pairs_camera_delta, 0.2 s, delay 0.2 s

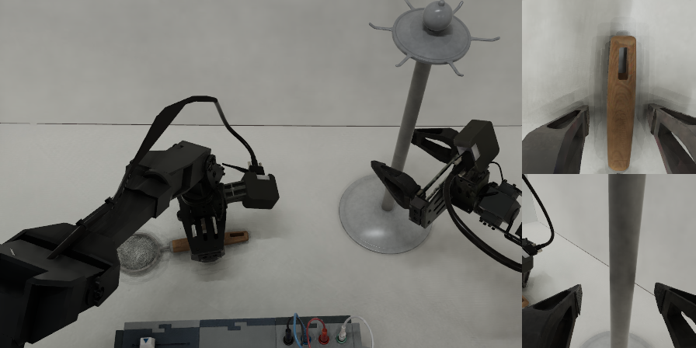R 195 -28 904, -71 -45 54, 69 -61 39, 67. L -87 103 999, 2 58 82, 16 80 -57, 50. Camera 895, -2 -56 -82

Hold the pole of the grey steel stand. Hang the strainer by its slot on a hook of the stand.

R: position x=+0 y=+0 z=+1 rotation rx=-0.4 ry=-0.1 rz=+0.0 grip=-41 | L: position x=+0 y=+0 z=+0 rotation rx=-0.1 ry=-0.1 rz=+0.0 grip=+1
